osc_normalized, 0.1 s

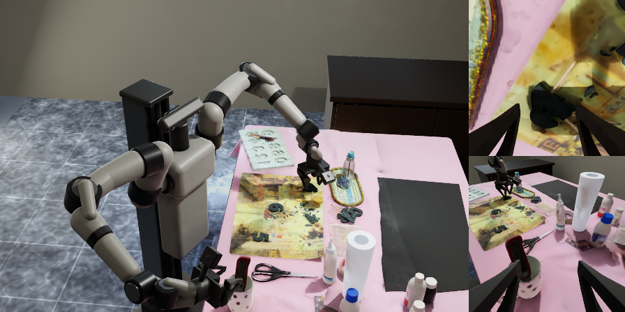R 421 -270 234, 18 95 -27, 98 -19 1, 57. L 285 430 34, 1 2 -100, -46 -89 -2, 56. Base. Camera 1007 -1072 1285, -48 67 -56, 81 58 0

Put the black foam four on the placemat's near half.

[0.000, 0.000, 0.000, 0.000, 0.000, 0.000, -0.28, 0.001, 0.001, -0.012, 0.000, 0.000, 0.000, -0.27, 0.000, 0.000, 0.000]
